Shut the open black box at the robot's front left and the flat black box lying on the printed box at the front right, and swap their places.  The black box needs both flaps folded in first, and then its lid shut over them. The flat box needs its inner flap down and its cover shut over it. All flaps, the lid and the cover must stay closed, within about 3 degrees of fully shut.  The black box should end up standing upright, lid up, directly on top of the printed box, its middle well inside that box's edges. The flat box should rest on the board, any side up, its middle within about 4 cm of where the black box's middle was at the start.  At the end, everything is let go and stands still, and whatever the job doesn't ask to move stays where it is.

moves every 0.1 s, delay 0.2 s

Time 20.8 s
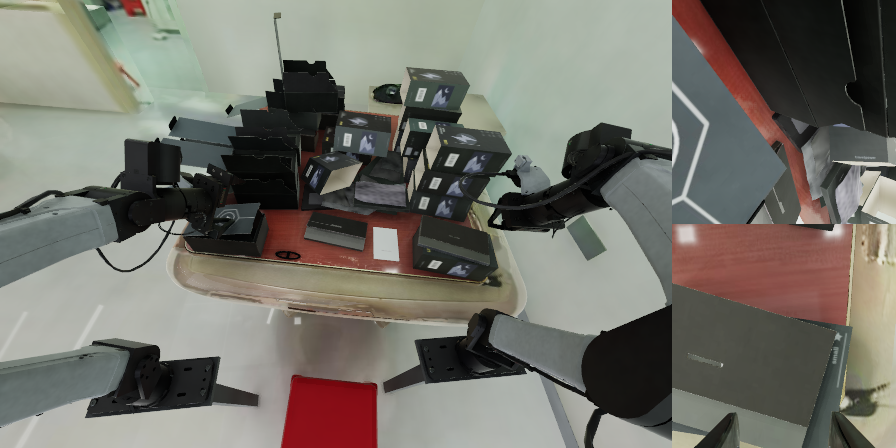C552 R592597332495591540600503505042 L445604346536565567532424557097

R485458507511471501537 L505496483496501500487
R485459508511471501526 L506476469495501501487
R488473507509478501512 L506466470498501500479
R492486505507486500500 L506461486503500499485
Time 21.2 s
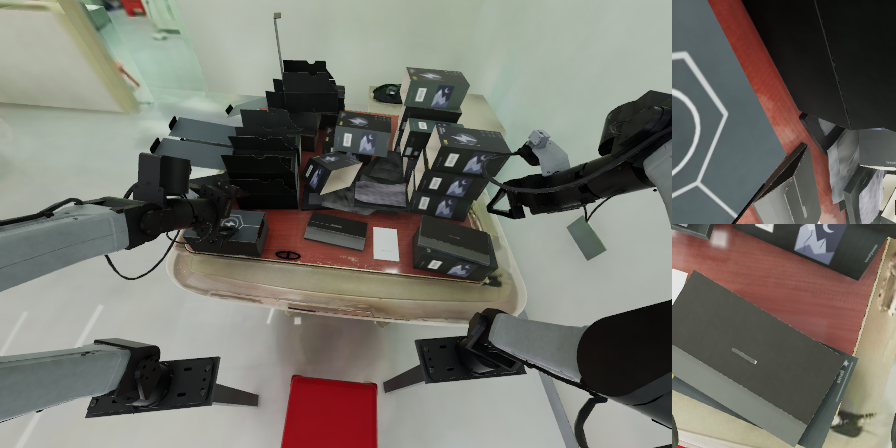C552 R589583333483588545595503530092 L445610342536570562533428562089

R495496502504493501500 L505470495503500499492
R497498501502496501500 L505480494
R498499500502498502500 L505482495
R498499500 L505483497
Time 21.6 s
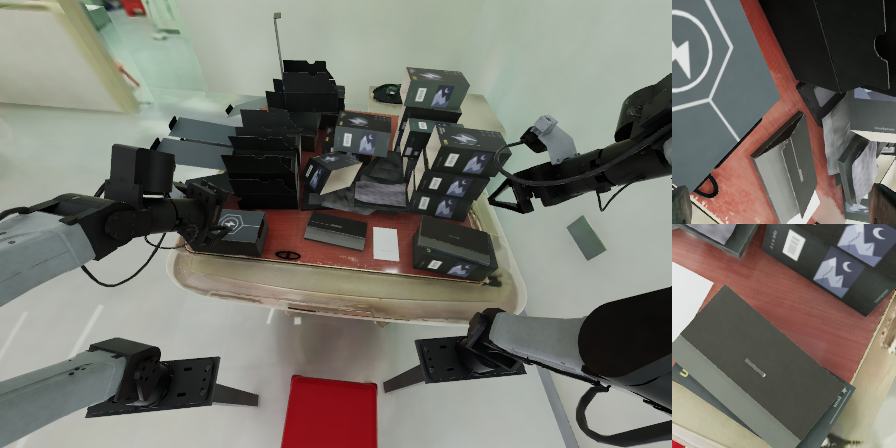C552 R587578335477585547590501543098 L446601335536570562533428561071

R498500500 L505483498
R498500500 L505485498
R498500500 L505485497
L505485497
